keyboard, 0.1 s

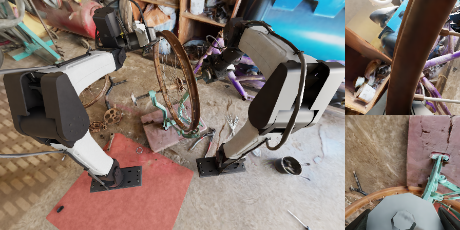R 160 399 454, -32 90 30, 37 41 -83, 61. L -43 243 504, 90 0 43, 26 78 -56, 14. Camera 790, 0 86 51, 100 0 0

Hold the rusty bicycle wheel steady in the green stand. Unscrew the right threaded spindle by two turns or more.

R> r1 s1 i5 j2 x11 L> x14
